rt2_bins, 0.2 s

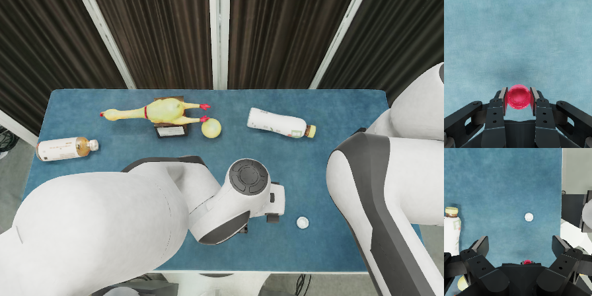R 328 -256 306, -2 -1 -100, -100 -2 2, 85. L 287 -50 69, 1 -3 -100, -100 -1 -1, 29. Camera 128 -11 887, 39 4 -92, 9 -100 0

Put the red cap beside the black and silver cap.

0 128 128 128 128 128 128 0 137 138 128 128 128 128 255
